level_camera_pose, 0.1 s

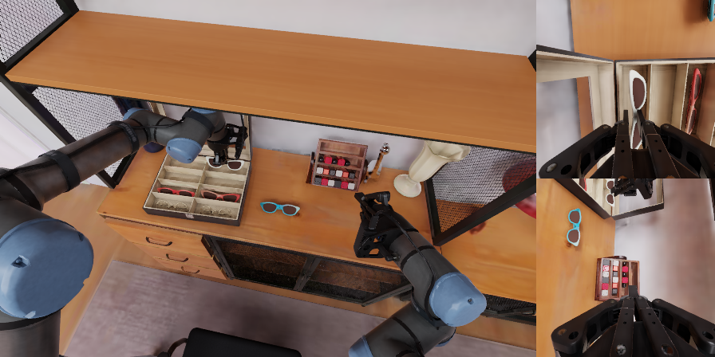R 238 590 317, -22 44 87, 6 -88 46, 0. L -157 761 563, 2 99 12, -14 12 -98, 15. Camera 855, 0 85 53, 100 0 0
R559647329478544587506412546000 L461690391502599512486512402015

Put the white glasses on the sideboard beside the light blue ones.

L461689391502599513486513402000
